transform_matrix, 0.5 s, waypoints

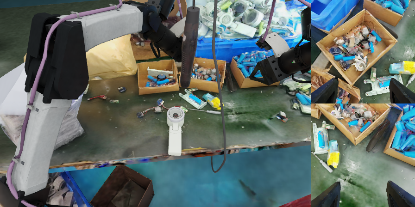R 413 -246 164, 49 36 -79, 58 -82 -1, 52. L 505 -23 165, 35 -60 -72, -81 -59 9, 57. Camera -81 4 569, 66 10 -75, 9 -99 -4
right matrix: 0.652 0.577 0.491 0.413 0.453 -0.817 0.357 -0.246 0.607 -0.010 -0.794 0.164; gripper: 0.052
left matrix: 0.475 -0.806 0.353 0.505 -0.550 -0.585 -0.595 -0.023 0.687 0.089 -0.722 0.165; gripper: 0.057

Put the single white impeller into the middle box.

done
